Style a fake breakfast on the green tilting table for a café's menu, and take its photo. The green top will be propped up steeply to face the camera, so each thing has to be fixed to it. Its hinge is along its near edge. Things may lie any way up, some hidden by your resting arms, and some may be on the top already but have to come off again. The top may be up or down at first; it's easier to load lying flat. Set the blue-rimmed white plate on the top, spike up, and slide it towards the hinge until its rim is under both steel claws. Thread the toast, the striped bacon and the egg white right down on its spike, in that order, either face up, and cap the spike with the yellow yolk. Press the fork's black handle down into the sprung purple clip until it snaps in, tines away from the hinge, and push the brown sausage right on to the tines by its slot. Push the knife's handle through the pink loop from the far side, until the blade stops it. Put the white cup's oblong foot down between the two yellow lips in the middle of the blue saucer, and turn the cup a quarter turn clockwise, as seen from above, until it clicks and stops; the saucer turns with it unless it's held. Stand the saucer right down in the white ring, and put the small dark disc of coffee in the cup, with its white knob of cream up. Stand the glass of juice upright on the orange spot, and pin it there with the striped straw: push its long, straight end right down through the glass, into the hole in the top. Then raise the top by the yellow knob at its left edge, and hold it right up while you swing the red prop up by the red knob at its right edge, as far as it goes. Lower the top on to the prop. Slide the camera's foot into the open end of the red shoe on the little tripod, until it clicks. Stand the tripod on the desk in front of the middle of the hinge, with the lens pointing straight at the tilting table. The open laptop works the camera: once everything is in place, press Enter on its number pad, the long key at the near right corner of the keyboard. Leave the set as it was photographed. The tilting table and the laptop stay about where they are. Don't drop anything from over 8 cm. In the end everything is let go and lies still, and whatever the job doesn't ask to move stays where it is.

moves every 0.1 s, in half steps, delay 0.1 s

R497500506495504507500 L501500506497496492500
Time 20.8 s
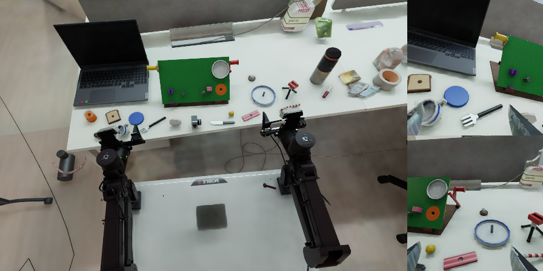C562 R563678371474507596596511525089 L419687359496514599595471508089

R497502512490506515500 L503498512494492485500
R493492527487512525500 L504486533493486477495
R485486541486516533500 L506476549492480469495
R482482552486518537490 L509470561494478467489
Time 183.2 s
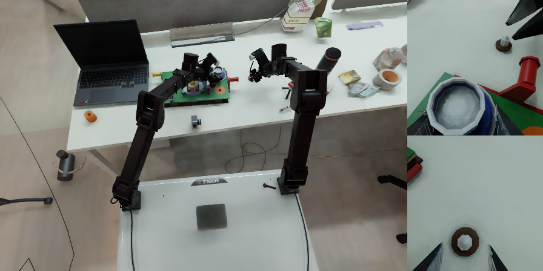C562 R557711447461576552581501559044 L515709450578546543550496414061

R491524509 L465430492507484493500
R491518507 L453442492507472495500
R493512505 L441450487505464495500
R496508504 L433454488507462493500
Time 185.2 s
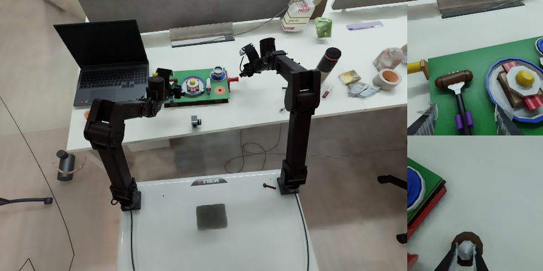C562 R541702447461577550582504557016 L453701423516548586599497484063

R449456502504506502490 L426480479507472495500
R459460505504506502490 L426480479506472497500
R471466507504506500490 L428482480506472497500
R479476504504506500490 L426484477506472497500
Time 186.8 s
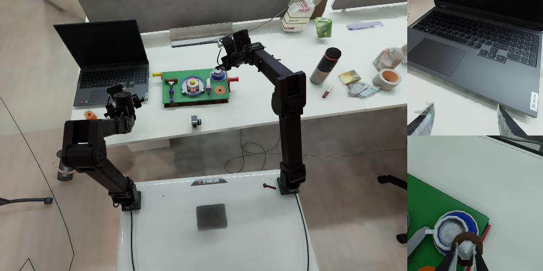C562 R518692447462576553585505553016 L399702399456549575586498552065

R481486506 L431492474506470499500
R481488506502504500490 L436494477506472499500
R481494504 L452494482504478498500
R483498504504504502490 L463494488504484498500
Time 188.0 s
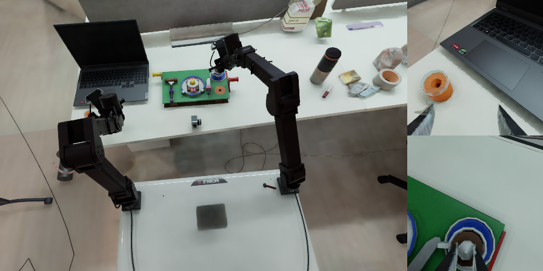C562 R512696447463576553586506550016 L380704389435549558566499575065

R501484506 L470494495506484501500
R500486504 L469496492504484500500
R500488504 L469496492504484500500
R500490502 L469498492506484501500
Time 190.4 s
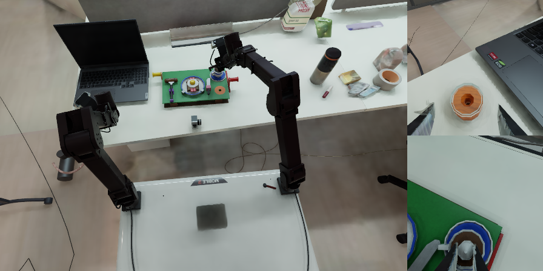C562 R512694447463575555586506550016 L368707385422549539544498590065

hold
R500502498504498496490
R499504494511496495490
R498506498508496497490
R498508504506498499490
R500512504
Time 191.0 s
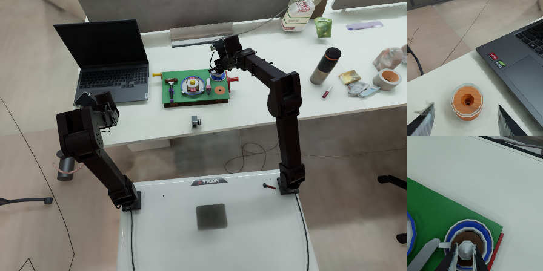C562 R512696446464573558586502551016 L368707385422549539544498590065

R502514502
R500514502
R500518500
R500514500
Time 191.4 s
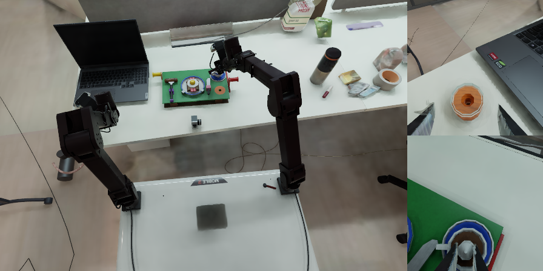C562 R512697446464573558586502551016 L368707385422549539544498590065

R500508502
R500506502
R500506502
R500506502
R500506502
R500506502
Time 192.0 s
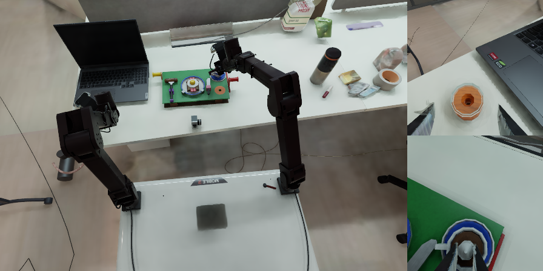C562 R512698446464573558586502551016 L368707385422549539544498590065

R500506500
hold
hold
R500504500498498500516 L496508504
R500502500498500500516 L491514505
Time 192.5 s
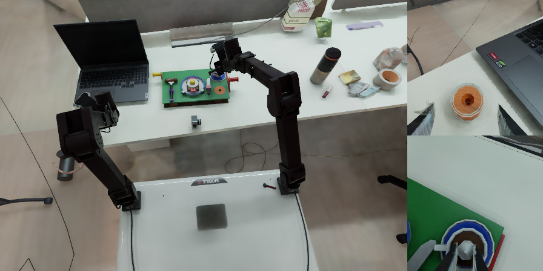C562 R512698447464573558586501551019 L367707385422549539543498590065

R505484491498498498512 L489520507500502500500
R510466483 L489520511
R521458476495488489500 L490522513
R531460471494478481500 L491522511
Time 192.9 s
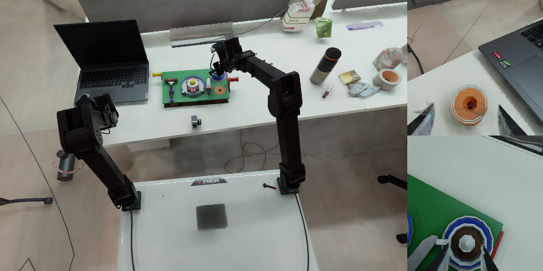C562 R513695445464574556584500554031 L365711385422549538543498590065

R545480463489470475500 L490520513
R557490458489468473500 L490520515
R562498455489468473500 L490520515502506500500
R562500455489468475500 L490520513502506500500
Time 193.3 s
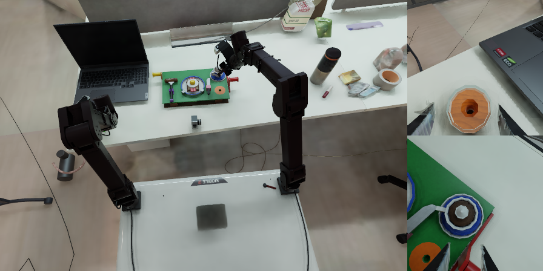C562 R523693438468583546573490568031 L363715386422549538543498590065

R564506455487468474500 L495514511
R560510453487468476500 L499510510
R562510453489470477500 L499504508
R562510455489470477500 L499502508
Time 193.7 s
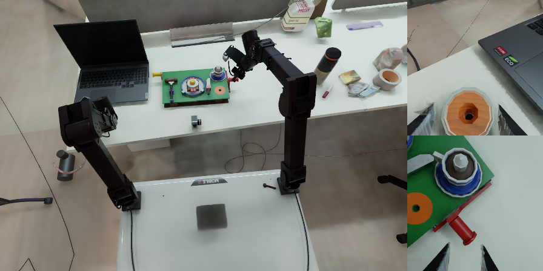C562 R536696430475591534557485581031 L362717387422549539544498590065

R563508457491472477500 L501500508502502500460
R566510455491472477500 L501502508500504500460
R566510455489472477500 L501502506500502498460
R565510457489472477500 L501502506500502498460
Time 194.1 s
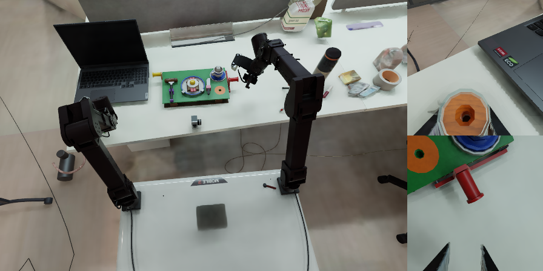C562 R548698423483595525540483590031 L362717387422549539544498590042

R566512455489472477500 L502502504500502498460
R566510455489472477500 L502502502500502500460
R567510457489472477500 L506478503500504500490
R567510457489472475500 L508454503500506500490
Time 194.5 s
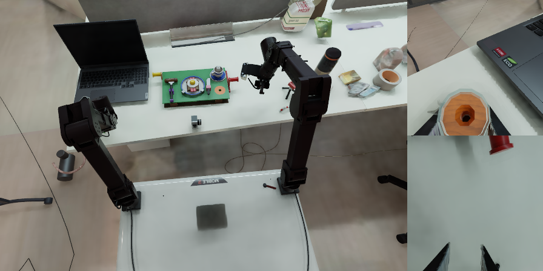C562 R561701415494598517521485596031 L362717388423549540545498589042

R559508459491476477500 L521434507502510500490
R553506462490478481500 L537428510502512502490
R542506471492482485500 L541440511500512502490
R537506472492482485500 L547452511500512502490
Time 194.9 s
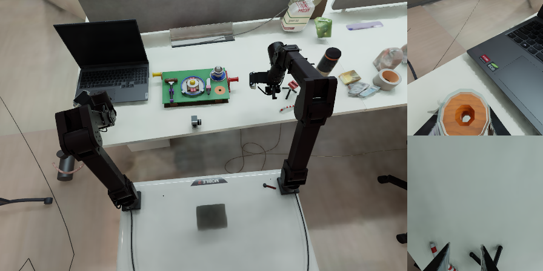C562 R571703409504599512506487599031 L368705389427550546552497585042

R537506472492484485500 L555458512500512502490
R531504477493486487500 L563462515502514502490
R526502481495488491500 L563464513502512502490
R524502483495490491500 L563468513502508502490
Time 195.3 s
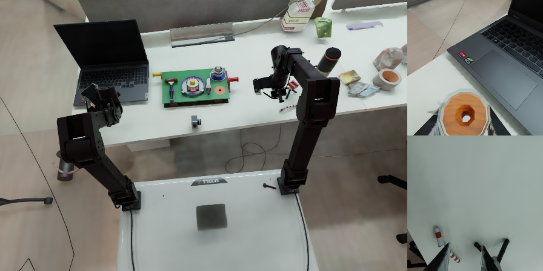C562 R577704406511599510496491599031 L380700393433550554562498579042

R524502483495490491500 L563472511502508502490
R522504482495490491500 L563472513502508502490
R522504482495490491500 L563472513504506502490
R522504482495490489500 L563474513504506502490
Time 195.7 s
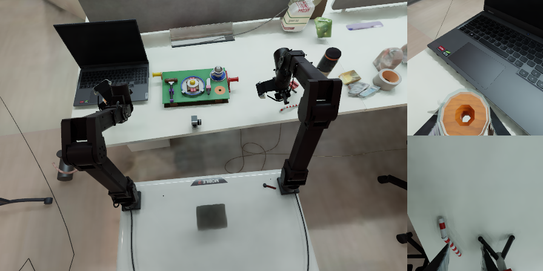C562 R581705403515598509489493599031 L394697397438551559568498573042

R524504483493490489500 L563476513504506502490
R524504483493488489500 L563478513504506502490
R524506483495488489500 L563478513504506502490
R522506482495488489500 L563482513504506502490
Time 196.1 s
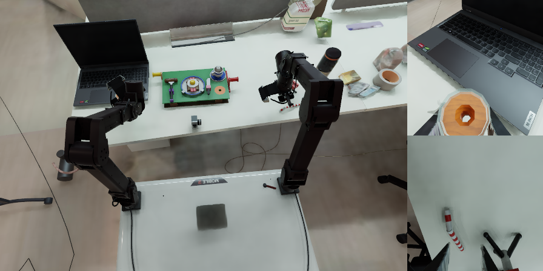C562 R586707401521598507482496598031 L408694400443550565574498567042

R522506484495490489500 L563484515504506502490
R522508484493490489500 L563486515502504502490
R522508484493488489500 L563486515502504502490
R522512486493488489500 L563486513504506502490
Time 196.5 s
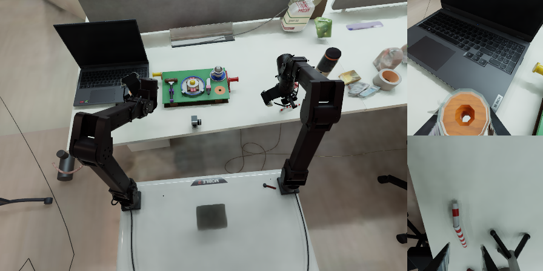C562 R590709399526596507475500597031 L422693404448551569579498561042

R521512488493488489500 L563486513504506502490
R517514490493488489500 L563484513504504502490
R515518490493488489500 L563484515504504502490
R509512491495492493500 L563486513502506502490
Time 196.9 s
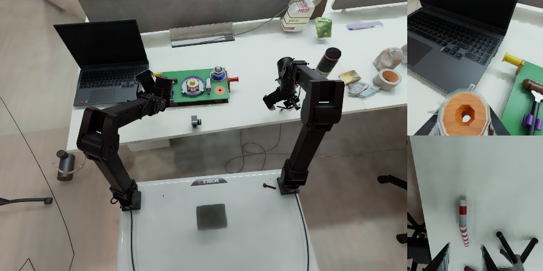C562 R593711398532595507468504595031 L436692408453551573583498555042

R505506493496496496500 L563486513502506502490
R503502492 L563486515504506502490
R503502490 L563486515504506502490
R503500492 L563486515504506502490
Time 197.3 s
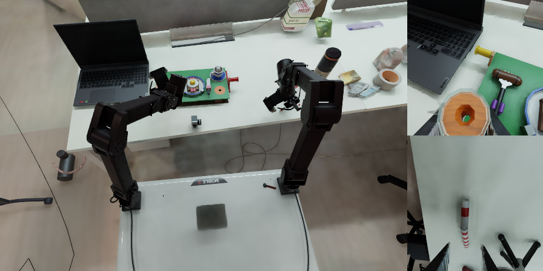C562 R593712398533594507467504594031 L450692411459551576588498548042

R503500492 L563486515504506502490
R503500492 L563488513504504502490
R501500494 L563488513504504502490
L563486515504506502490
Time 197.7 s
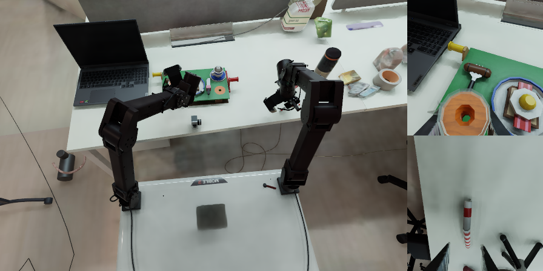C562 R594712397533594506467505594031 L464692415465551579591498542042

L561486515504506502490
L563488515504508502490
L565490516504508502490
L565492516504508502490
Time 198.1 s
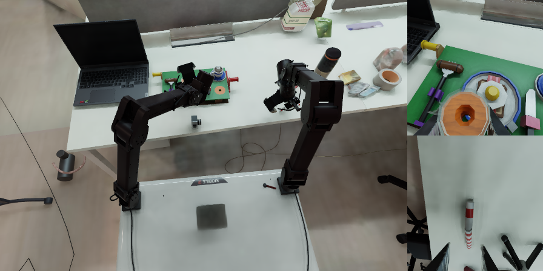C562 R594712397533594506467506594031 L478692418471551581594497535042

L565492516504510502490
L567496516502510502490
L567496516502510502490
L559500513502510502490
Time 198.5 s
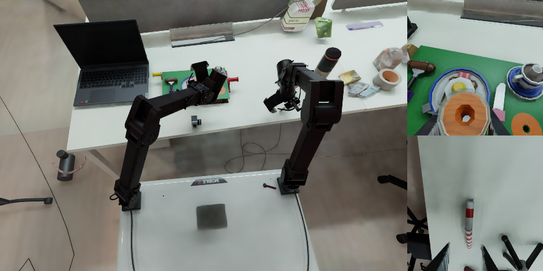C562 R594712397533594506467506594031 L491693422477550583596497528042

L551500512502510502490
L537498510502506500490
L525494507504504500490
L522494505504504500490
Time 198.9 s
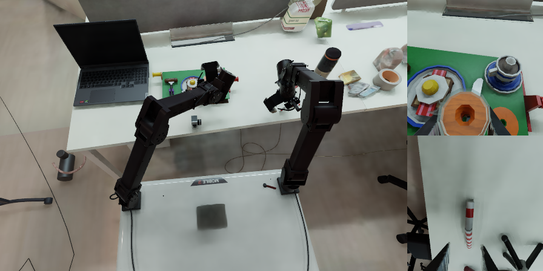C562 R594712397533594506467506594031 L500695424482551584597498522042

L521494507
L523494507504504500490
L523494507
L523494507504504500490
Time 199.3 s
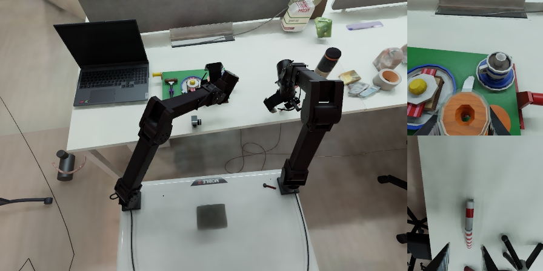C562 R594712397533594506467506594031 L504697425484550585598498519042

L521496507504504498490
L521498507504504498490
L521498508504504498490
L521500507504504498490
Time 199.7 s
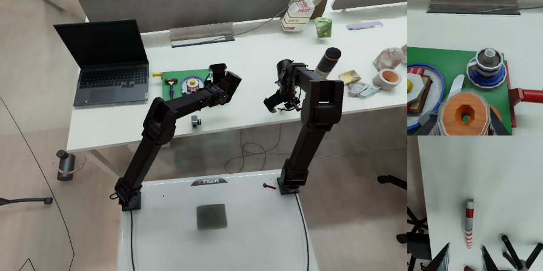C562 R594712397533594506467506594031 L508699426487551585599498516042

L519500506504504498490
L517502506504504498490
L517502506504504498490
L511494505
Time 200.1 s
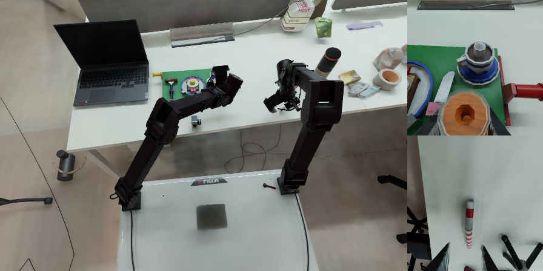C562 R594712397533594506467506594031 L511703427490551585599498512042

L509494505504502498490
L509494505
L509496505504502498490
L508498503
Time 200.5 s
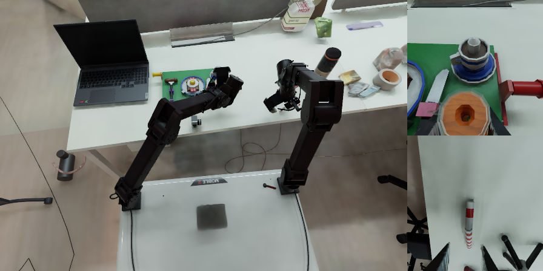C562 R594712397533594506467506594031 L512705427492551585599499510042

L508498503504502498490
L506502503
L504500502504502498490
L502494502
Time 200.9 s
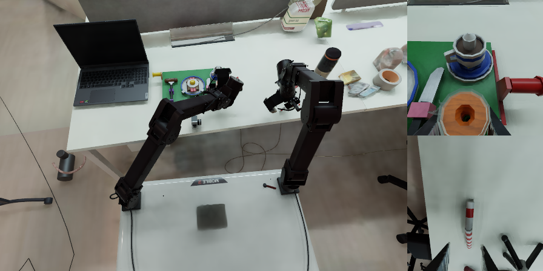C562 R594712397533594506467506594031 L513708427494551586600498509042

L502488502
L500484504
L500484502
L498486502
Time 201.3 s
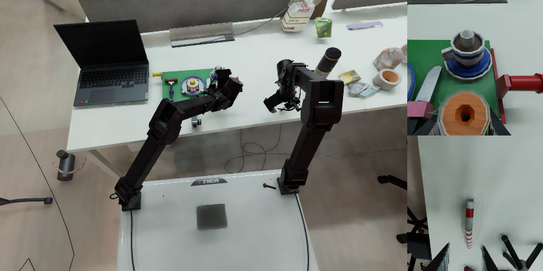C562 R594712397533594506467506594031 L514708428494551586600498508042

L498488502
L498488502
L498490502
L500494500
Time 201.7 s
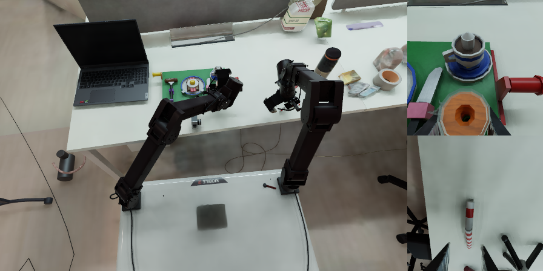C562 R594712397533594506467506594031 L513707428494550586600498508042

hold
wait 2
L500502500498500498490
L500504500495500495490
L500510500495500495490
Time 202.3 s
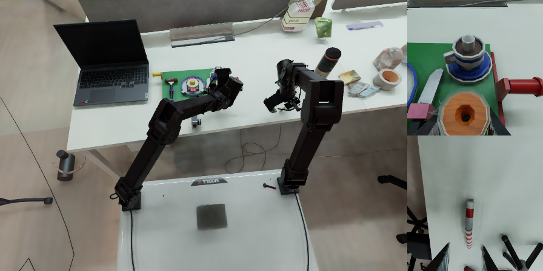C562 R594712397533594506467506594031 L513706428494550586600497509042

L500516500
L502520500
L502524500
L502524500
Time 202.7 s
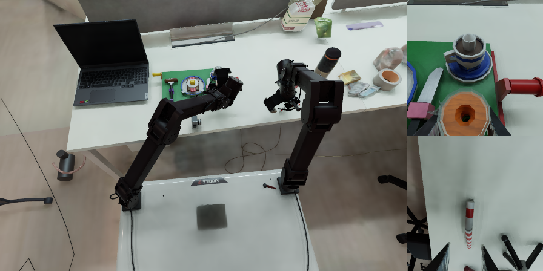C562 R594712397533594506467506594031 L513707428494550586599495509042

L500524498
L500520498
L502518500
L502516500
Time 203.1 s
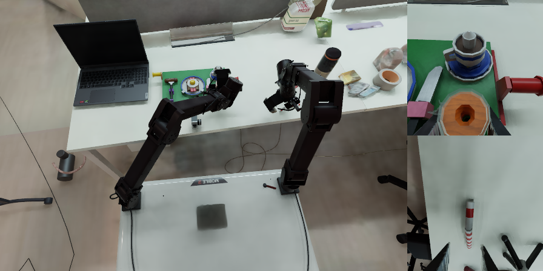C562 R594712397533594506467506594031 L513708428494551586599496509042

L502516500
L500510500
L500506500
L500504500
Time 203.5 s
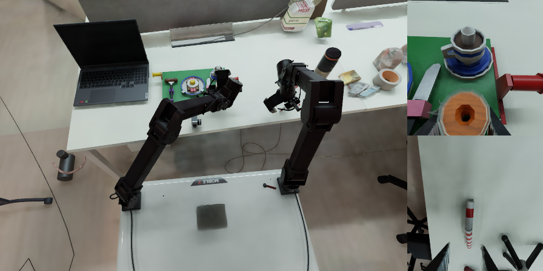C562 R594712397533594506467506594031 L513709428495551586599495509042

hold
hold
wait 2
R502508502 L500500500500500500516
R506516503502502502500 L500500500500500500516
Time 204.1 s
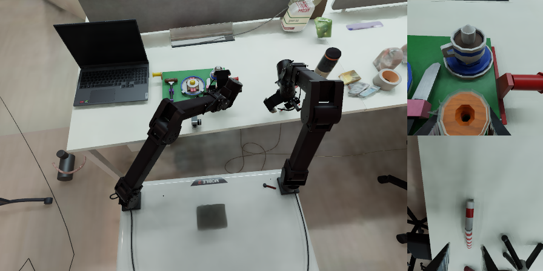C562 R594712397533594506467506594031 L513710428495552585600495509043

R505522505 L499480488500500500513
R503526506504500502500 L501462476
R501528506504500504500 L497442470499504506500
R499528506504500504500 L496434469499506512500
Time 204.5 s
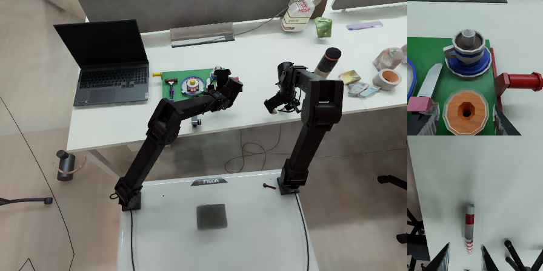C562 R595716397533594507468504595031 L514704425496551586600495508057

R499520506 L472442481497514524500
R499514506 L455452491494520534500
R498508504 L441464503494524538500
R498508502 L432476510491526539500
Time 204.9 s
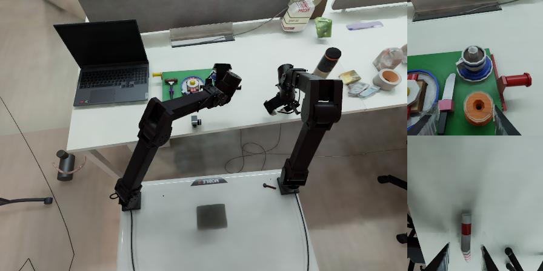C562 R595718398532594508468503595031 L507693424496552585599511498057

R498506502500498502470 L432488514492526537500
R498506502500498502470 L434490516494526536500
R498506502500498502484 L436494517494526534494
R498504502500500502494 L435494519494526532494
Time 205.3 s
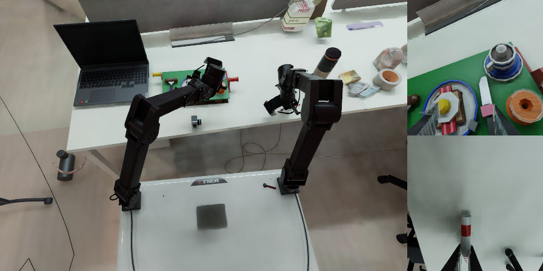C562 R595718398532594508468503595007 L494690428496556583593532483054

R498504502500500502494 L435496519494524532495
R498504502500500502494 L435498519496524532500
R496484502500500504494 L435500519497526530500
R494464501499502508494 L435500519495524530500
